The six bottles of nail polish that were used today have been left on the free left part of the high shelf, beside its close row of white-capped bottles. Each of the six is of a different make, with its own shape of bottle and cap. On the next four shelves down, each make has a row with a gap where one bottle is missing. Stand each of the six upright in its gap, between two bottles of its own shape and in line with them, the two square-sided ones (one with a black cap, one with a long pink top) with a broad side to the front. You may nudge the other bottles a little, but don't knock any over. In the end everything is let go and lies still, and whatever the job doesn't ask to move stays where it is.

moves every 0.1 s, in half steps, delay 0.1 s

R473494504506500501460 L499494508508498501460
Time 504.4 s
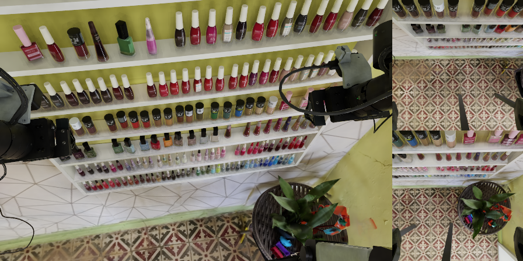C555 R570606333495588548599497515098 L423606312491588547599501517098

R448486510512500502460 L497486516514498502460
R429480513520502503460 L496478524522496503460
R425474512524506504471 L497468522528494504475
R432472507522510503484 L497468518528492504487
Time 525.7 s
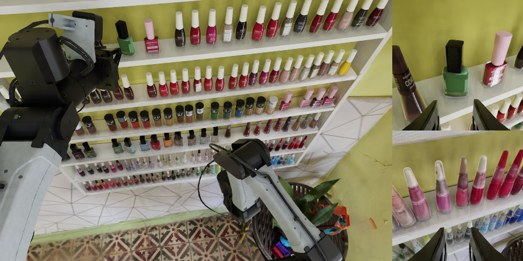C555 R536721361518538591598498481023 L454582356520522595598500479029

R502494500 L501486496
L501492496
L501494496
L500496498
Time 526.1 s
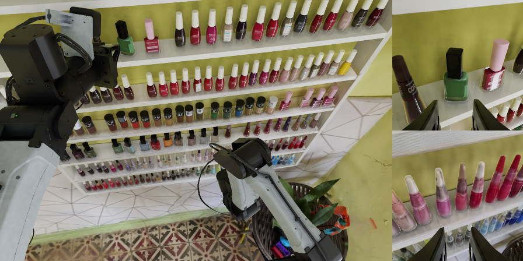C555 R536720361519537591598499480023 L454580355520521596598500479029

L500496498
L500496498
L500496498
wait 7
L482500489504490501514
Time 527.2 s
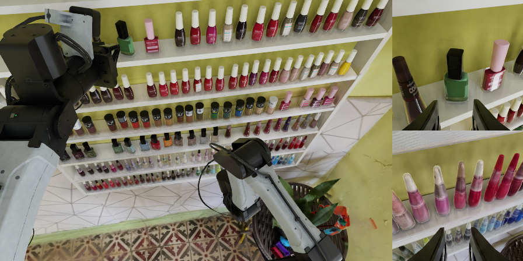C555 R536720361520538590598498480023 L454579355520521596598500480029

L464502482506480499514
L444510471508468499507
L434528471507462497500
L444540485501468496500
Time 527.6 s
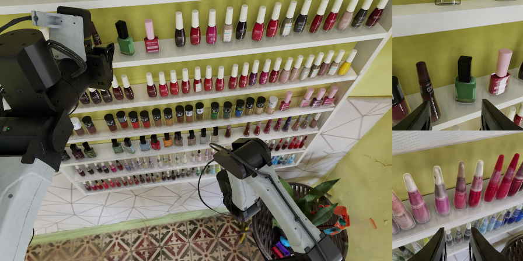C555 R536720361520538590598498480023 L450575351511514598599503488043

L444544493499468496500
L446542497499470496500
L446542495499472496500
L454536497499476496500
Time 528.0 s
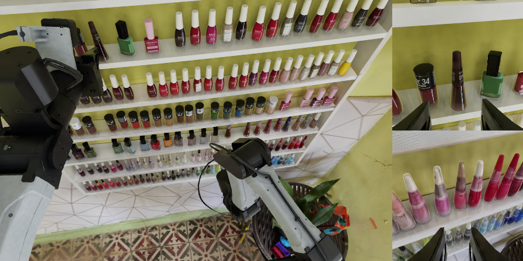C555 R536720361520538590598498480023 L442577348496510599600503503043

L467534507497482495500
L475534516497488495500
L478536523495490495500
L481542527493492495500
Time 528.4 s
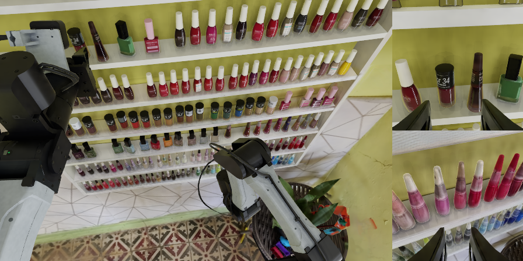C555 R536720361520538590598498480023 L438576347488507599599503512043

L483544532493492495500
L483538532495494495500
L486534526495494495500
L489534520495496495500
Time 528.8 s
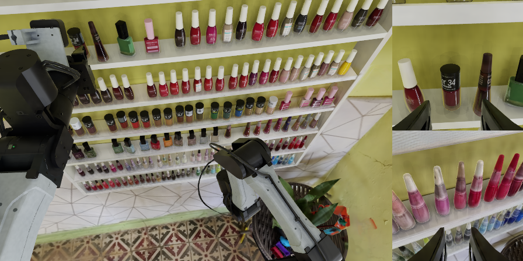C555 R536720361520538590598498480023 L436577350485507599599502515043

L492528515494498497500
L494528513494498497500
L494528513494498497500
L496528514494498497500
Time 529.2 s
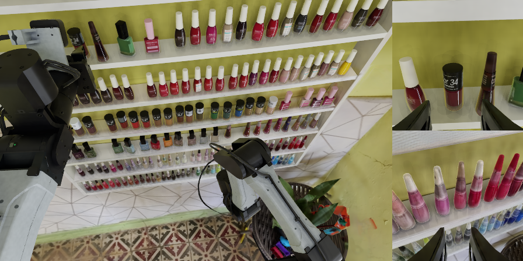C555 R536720361520538590598498480023 L435578350484508598599502515043

L496526512494498497500
L497522508
L497516504
L497512504
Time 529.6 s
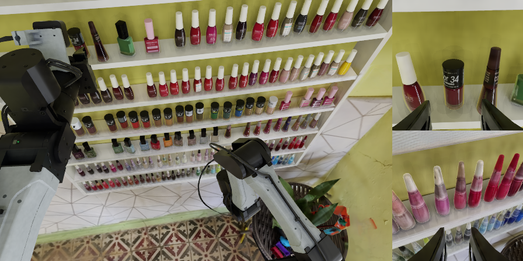C555 R536720361520538590598498480023 L435580352484509598599501516043

L500508502
L500506502
hold
hold
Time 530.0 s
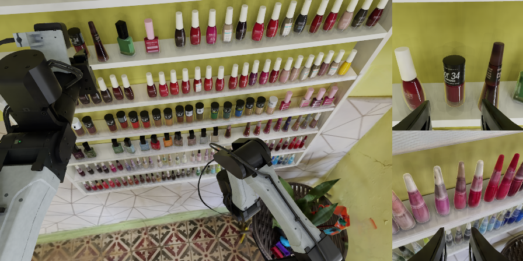C555 R536720361520538590598498480023 L435581352484511598599501516043

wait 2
L497500520
L492500539500502500500
L490496551
L494476548506504499500
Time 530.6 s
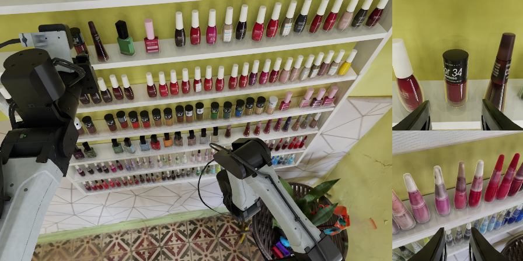C555 R536720361519538590598498480023 L433585356482514597598502518043

L500456536512504500500
L505454521512504500500
L505458517508504501500
L503460517508504501500
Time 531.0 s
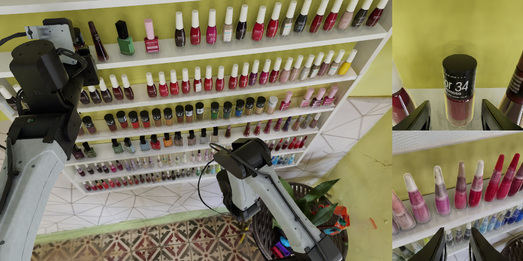C555 R536720361519538590598498480023 L432586363482514597598501518043

L503460519508504501500
L503466517508504501500
L503464517508504501500
L503462517508504501500
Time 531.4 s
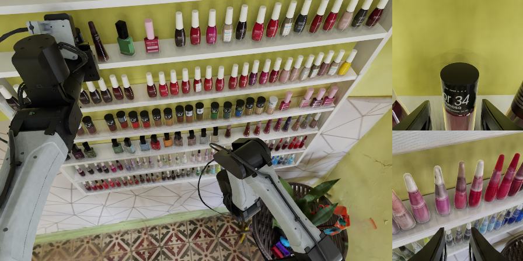C555 R536720361519538590598498480023 L431586366482514597598501518043

L504460513508506499500
L505462507508506501500
L506462503508506501500
L508462501508504501500
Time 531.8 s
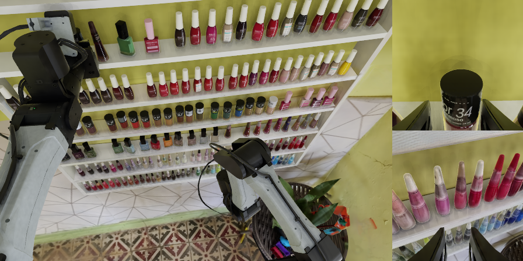C555 R536720361519538590598498480023 L431586367482514597598501518043

L508464501508504501500
L508464501508504501500
L508472501506504501500
L506484501
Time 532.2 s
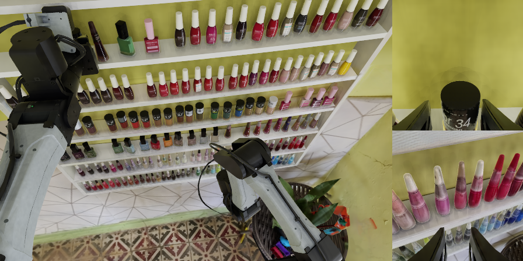C555 R536720361519538590598498480023 L431583368483511598598501517043

L504494501
hold
hold
hold
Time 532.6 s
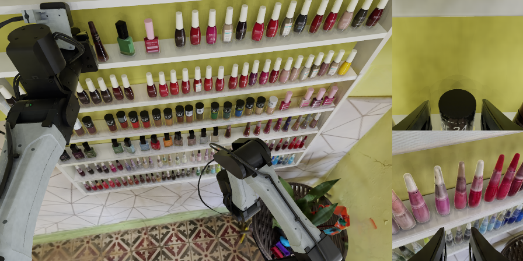C555 R536720361519538590598498480023 L432581368484510598599501516043

hold
R500500500500500500511 L500502500500500500495
R500500500500500500511 L502500500500500500495
R500500500500500500506 L500502500500500500490
L500500500500500500490
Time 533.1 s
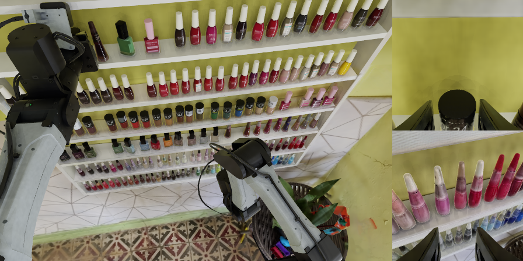C555 R536720361519538590598498480033 L432581368484510598599501516037

L500502500500500500490
L500502500500500500490
L500502500500500500490
L500502500500500500490
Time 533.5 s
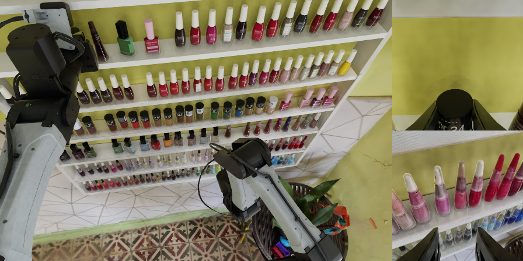C555 R536720361519538590598498480033 L432581368484510598599501516026

L500502500500500500495
L500502500500500500495
R488474496502498500500 L503490494500500500495
R477446494504496499500 L506480491500500500505
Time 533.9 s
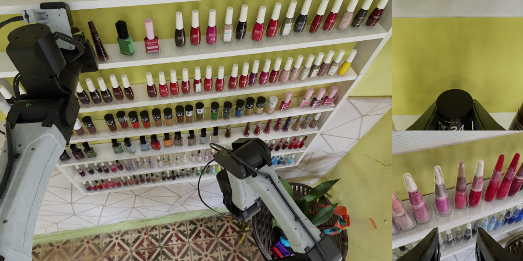C555 R536720361519538590598498480033 L432581368484510598599501516026

R466422497506496499500 L506476473
R468418497506496499500 L507474459
R474418498508500499500 L507470444
R477422494507500497500 L509476433
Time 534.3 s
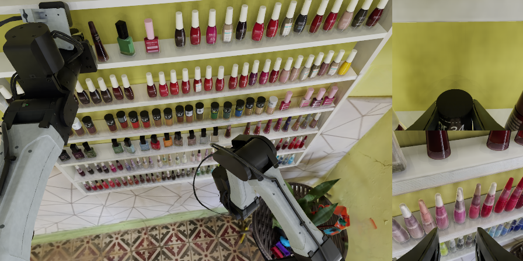C555 R529708360514537592599499485033 L432580366484511598599501516026

R477422494507500497500 L512492427
R479420495509500497500 L513508429
R479418495509500497500 L509530441
R479420495507500495500 L502546450
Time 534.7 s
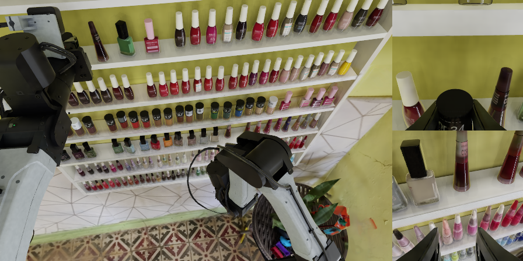C555 R523695359511534593599500489033 L433577355484509598599501516026

R477420494507502495500 L499556457
R477418494509502497500 L495558467
R477420494509500497500 L494558473
R478420497509500497500 L494560475
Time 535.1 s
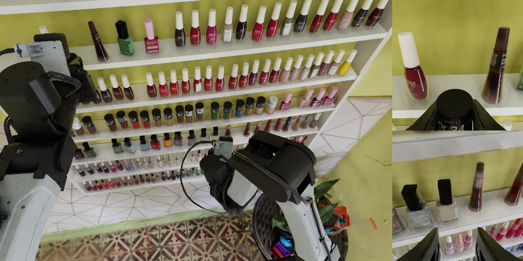C555 R517681358508532595600499492033 L434586350484510598599501516026

R478420497507500497500 L491564478
R474418496509500497500 L491562482
R469412501510500500500 L490562484
R467408505512500502500 L490564484
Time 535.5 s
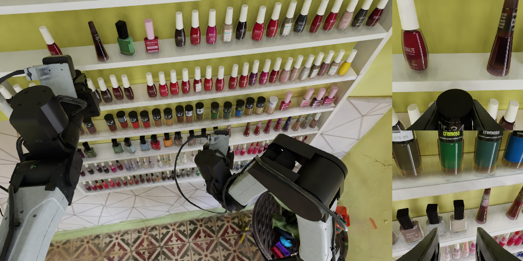C555 R513669356505530595600498496033 L432595349484510598599500516026

R467406505512502502500 L492564485
R465404505512502502500 L492562485
R465404505510500502500 L492564487
R467402505512500502500 L490566486
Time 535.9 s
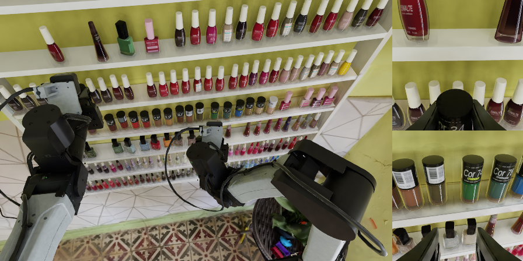C555 R507656355502528596600498499033 L431605348484509598599500516026

R465402505512500502500 L492570489
R465404503510500502500 L491576491494500499500
R465404503510500502500 L491582492492500501500
R467400503512500504500 L489582492492500501500
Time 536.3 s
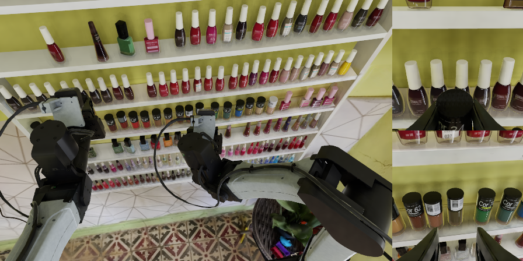C555 R501643354498525597600497502033 L430613347484507598599500516026

R467400503512500504500 L491582491494500501500
R467400503510500502500 L491582491494500501500
R465400501510500502500 L492582489494500501500
R465398501510500502500 L492582489492500501500
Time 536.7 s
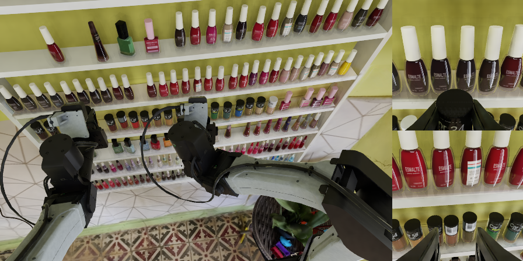C555 R495629353495522597600498506033 L428623347484507598599500516026

R467398501510500504500 L492582489492500501500
R469400501512500504500 L492580489492500501500
R469398501512500504500 L492578489494500501500
R468400499510500502500 L491576491494502501500
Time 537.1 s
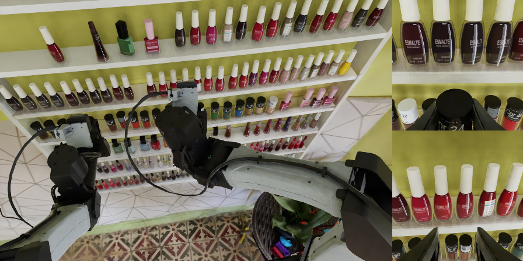C555 R489615353492519598600498509033 L427634347483507598599500517026

R468400499510500502500 L493574491492502501500
R468404499510500504500 L494568497492502501500
R467410501508500501500 L494558501492500501500
R465418503506500499500 L493554503494500501500
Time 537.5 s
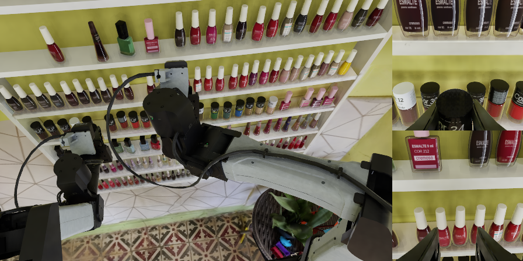C555 R483599351488515598599500512033 L426643348484508598599500516026

R462430510507500497500 L494536509
R461450514 L496524514
R465466517503500494500 L497506518
R469474515 L497492520
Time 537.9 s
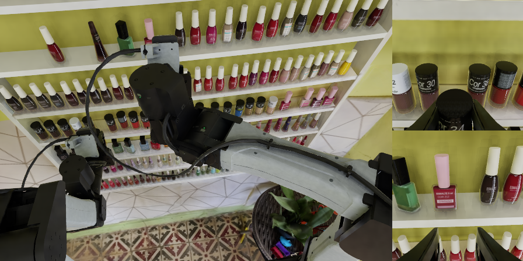C555 R479585351486511598599501514033 L425650349484512598599499516026

R476486512 L497488516
R478494521 L497492508
R479504527 L497494504
R481508531 L497494504
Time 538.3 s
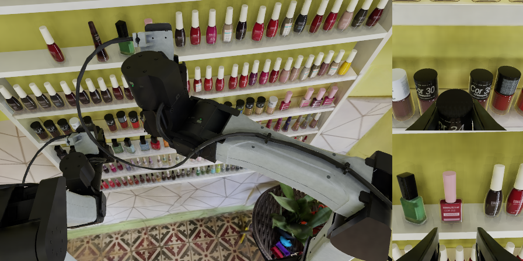C555 R477581352486510598599501514033 L425649351484511598599499516026

R481510531 L497494504
R484508534 L497494504
R486506534 L498496502
R486506534
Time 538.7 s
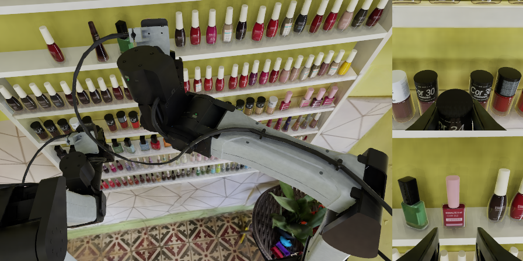C555 R476580354486510598599500514033 L425649352484511598599500516026

R485510530
R486512524
R487514520
R489514520
